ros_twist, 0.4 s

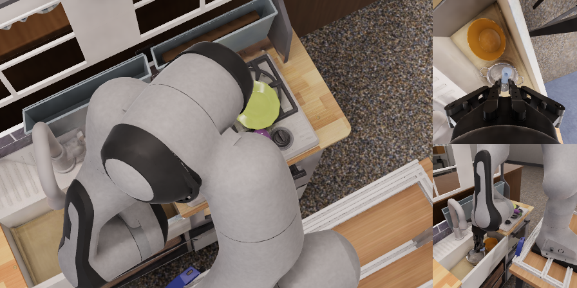R 303 209 -24, 9 22 -97, -88 48 3, 16. Camera -61 124 1433, 26 -13 -96, -46 -89 0

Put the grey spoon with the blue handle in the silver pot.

twist: {linear: {x: 0.004, y: 0.008, z: -0.032}, angular: {x: 0.00, y: 0.00, z: 0.00}}
gripper: {position: 0.000}
